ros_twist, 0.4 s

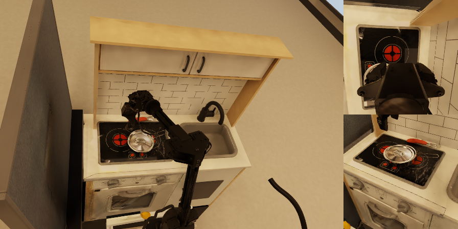R 370 108 119, 18 16 -97, 98 -1 18, 56. Camera -193 255 847, 59 -32 -74, -22 -95 24

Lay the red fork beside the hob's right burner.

twist: {linear: {x: 0.091, y: -0.073, z: -0.050}, angular: {x: -0.16, y: 0.05, z: 0.08}}
gripper: {position: 0.056}
